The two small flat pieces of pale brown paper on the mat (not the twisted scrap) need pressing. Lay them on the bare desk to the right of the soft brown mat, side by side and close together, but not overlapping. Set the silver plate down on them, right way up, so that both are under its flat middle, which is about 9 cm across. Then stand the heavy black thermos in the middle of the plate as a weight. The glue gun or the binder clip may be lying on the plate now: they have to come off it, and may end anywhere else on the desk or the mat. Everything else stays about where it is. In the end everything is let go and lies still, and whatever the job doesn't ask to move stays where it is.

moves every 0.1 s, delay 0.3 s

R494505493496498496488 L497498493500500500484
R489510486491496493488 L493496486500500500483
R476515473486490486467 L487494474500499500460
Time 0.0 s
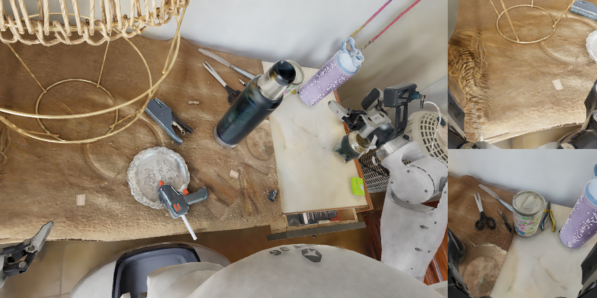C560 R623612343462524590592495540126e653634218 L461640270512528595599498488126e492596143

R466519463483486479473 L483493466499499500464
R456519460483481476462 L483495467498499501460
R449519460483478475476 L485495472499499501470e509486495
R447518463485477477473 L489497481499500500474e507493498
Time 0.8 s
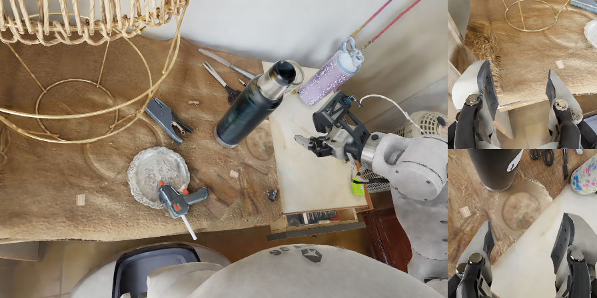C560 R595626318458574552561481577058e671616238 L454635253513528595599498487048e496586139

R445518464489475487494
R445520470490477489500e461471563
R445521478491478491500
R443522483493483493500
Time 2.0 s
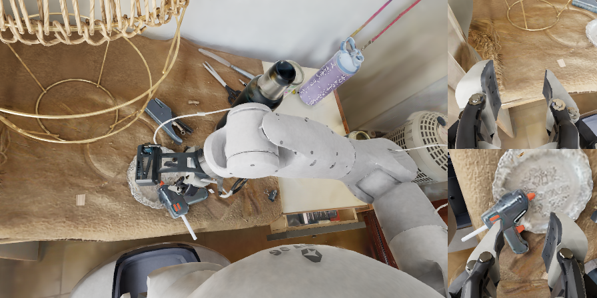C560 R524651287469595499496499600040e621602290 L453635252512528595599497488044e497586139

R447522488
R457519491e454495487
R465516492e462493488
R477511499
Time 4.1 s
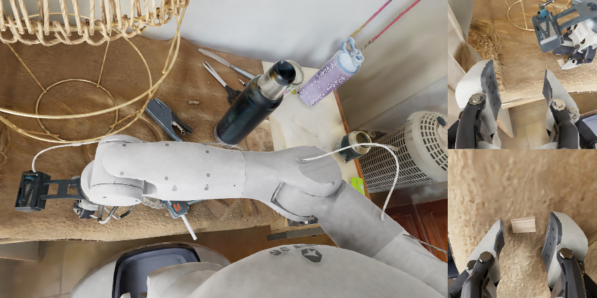C560 R482676278470595499496499600034e579603279 L453635252512528595599497488044e497586139

R503504501500500499489
R503504501500500499489
R505498501
R507491501
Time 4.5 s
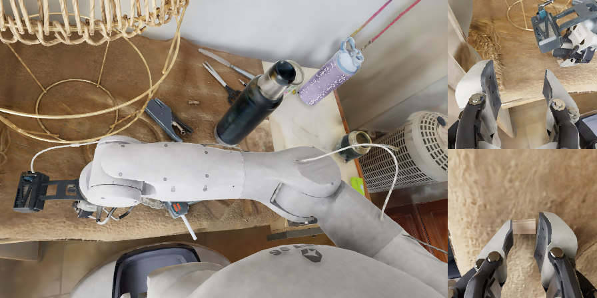C560 R482676278470595499496499600021e579603279 L453635252512528595599497488044e497586139

R509479502
R508470502
R504480502
R501492501
hold
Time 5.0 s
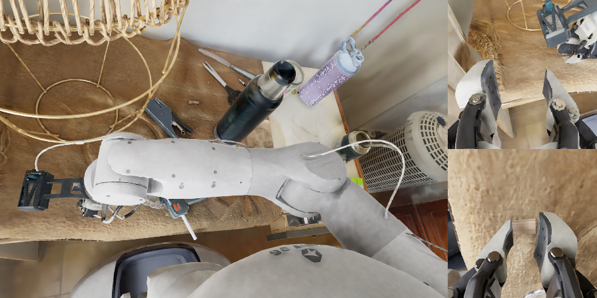C560 R485669278471596499496500600021e581602281 L453635252512528595599497488044e497586139

hold
hold
hold
hold
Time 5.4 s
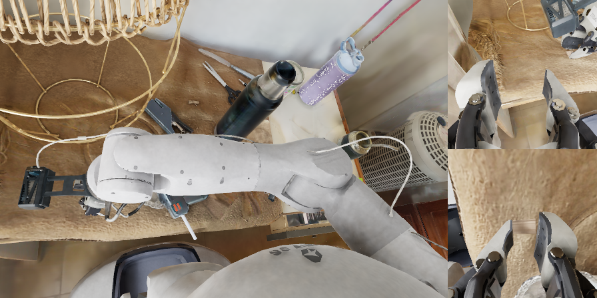C560 R486668278470596499496499600021e583600283 L453635252512528595599497488044e495586139

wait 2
R510497502 L495507505499503495500
R521493503 L489515511498506489500
R539487507 L494521523495507479500
R552482508 L502525532493508471500
R561482512 L520517530490508469500e429490521
R564483511e564483515 L531508524487505468500e442480519
R566486512e566481509 L539505517484504468500
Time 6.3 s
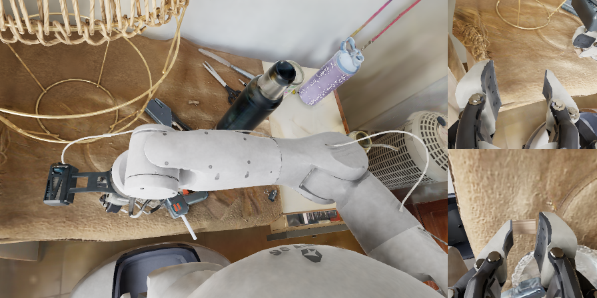C560 R498664280471596499496500600021e594599288 L450641259526527593594472482044e479588142

R567490515 L538503516483503469500
R567495514 L537502515482502469500
R566497515 L536502514482500470500e479501519
R566499516 L535502514479499472500e487506514
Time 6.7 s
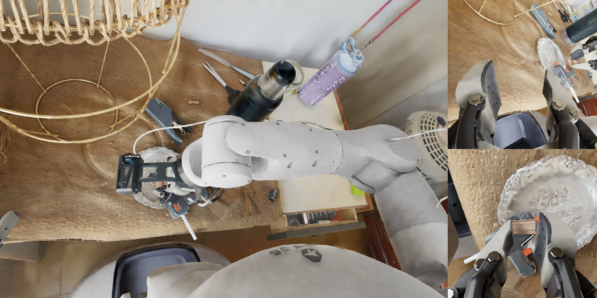C560 R525658286471596499496500600021e621594292 L462644269543527586569428488044e456583150

R566502517 L534498517478498474500
R566503517500502500490 L535497517475498478500
R567504517499503499490 L535499515472497480500
R567504517499505498490 L536498514472495483500e487507520
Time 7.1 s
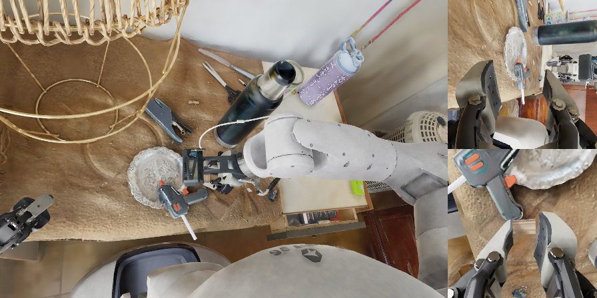C560 R552657293470596499496499600021e648590285 L475646275553530579530406516044e445581159

R567505518500508498490 L536499514471494486500e488513522
R567505517500509497490 L539498514471492488500
R567505517499510497490 L540500514470490492500
R567505521500510497490 L545502512471491497500
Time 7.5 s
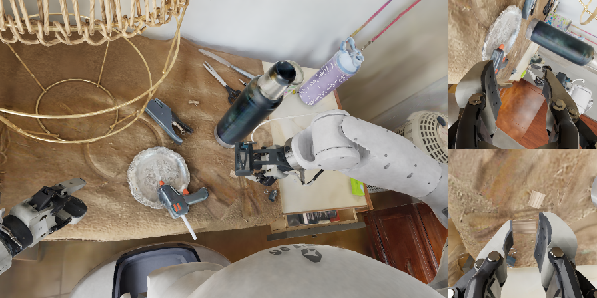C560 R580658300472596500501500600021e668586270 L489647280558547567500418557044e438582168

R567506523500509497490 L548502512473493501500
R562511530500507498490 L552503511476496505500
R558515538500505498490 L557505510477499509500e521558586
R549518541500503499490 L562508507476499510500e530551595
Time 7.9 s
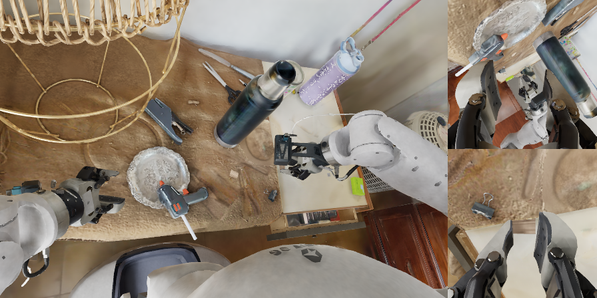C560 R607660308476597503513500599021e678583256 L503651284553569550480453586044e435593183

R541520543e491513516 L564511504476498511500e540542599
R527525529e490515515 L565513500478496509500e546532587
R515530515 L561513498482494506500e547521567
R506525504 L548514498490491502500
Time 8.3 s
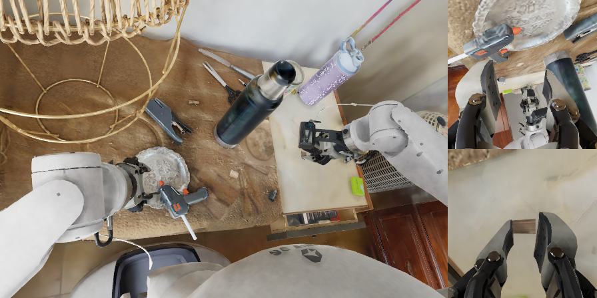C560 R629665324478597505518499598021e679583254 L520655286542585530474479594044e442611207

R502518500 L540514498495489501500
R500510498499500500516 L528511496497492500500e516503515
R500505498499500500516 L520506497499495500500e504496514
R500502499499500500511 L507503500
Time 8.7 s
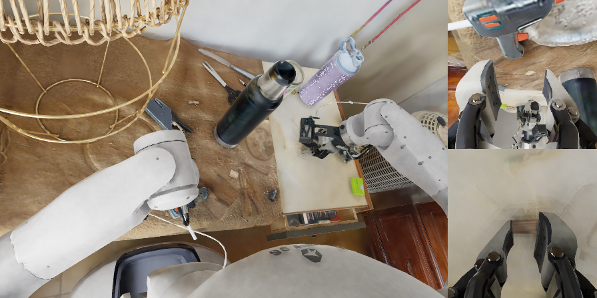C560 R635675330478597506519499598021e676587259 L543662286533593516460499592044e459621231

R499502499 L504500500
R500502499
R500502499
hold
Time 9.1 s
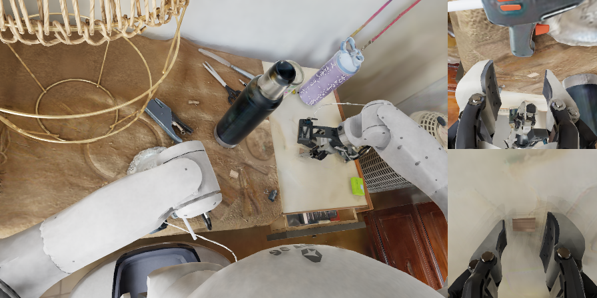C560 R635676330478597505519499598035e676588259 L548663285532593516456500590044e462622234

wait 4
L504515502
L509530503500499500500
L510533500
L509527499e501498506
L506518500e497494510
